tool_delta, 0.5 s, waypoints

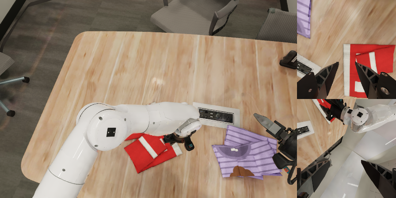R 350 632 266, -58 25 77, -57 -81 -17, 82. L 127 952 295, 0 100 0, -91 0 -42, 44. Camera 1054, 0 89 46, 100 0 0

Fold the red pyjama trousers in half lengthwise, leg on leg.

R500500500500500500500 L509490525500500500490
